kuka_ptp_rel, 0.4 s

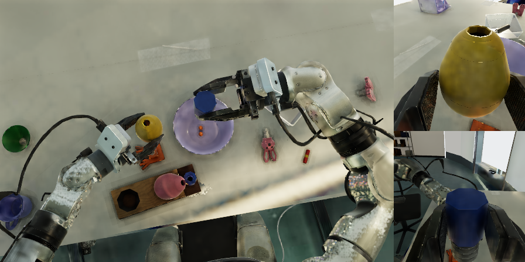R joints -73 -58 46 15 78 6 66, 306 -20 268, -6 100 1, 100 6 3, 33. L joints -42 72 -55 -2 -67 -11 -25, 322 82 105, 52 -81 -28, -84 -54 1, 54. Camera 146 16 822, 21 -3 -98, -16 -99 0

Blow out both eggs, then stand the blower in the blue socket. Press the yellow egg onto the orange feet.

R: GRIP(0.0)
L: PTP_REL {A1 6.96, A2 1.41, A3 -0.72, A4 -2.97, A5 1.86, A6 -5.81, A7 4.75}
L: GRIP(13.0)
